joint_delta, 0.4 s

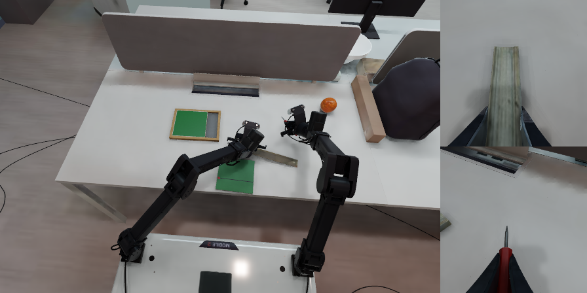R joints -6 124 89 -2 -28 -21, 584 -281 76, 72 40 -56, 49 -87 0, 13. L joints -45 148 124 -20 -29 -20, 516 -101 26, 76 -11 -64, -18 -98 -5, 35. Camera -101 -7 934, 53 3 -85, 7 -100 1

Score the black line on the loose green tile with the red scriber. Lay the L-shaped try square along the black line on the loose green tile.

R552354440257544358487 L484259111685447452465
